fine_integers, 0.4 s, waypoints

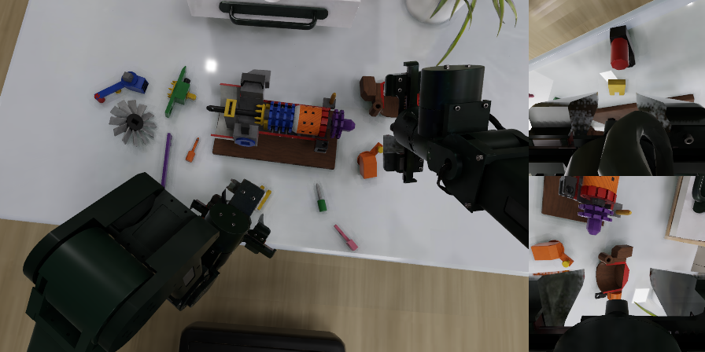R 460 -169 211, 55 11 -83, 82 14 56, 69. L 315 51 39, 55 -31 -78, 49 87 -1, 50. Camera 207 12 773, 24 2 -97, 7 -100 0
46032,-16856,21127,17310,20683,6428,6936,31477,5056,3918,6195,23964,-2276,4996

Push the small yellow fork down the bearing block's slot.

46031,-16826,21131,17311,20683,6438,6996,33268,4038,1299,6215,23990,-2284,4964
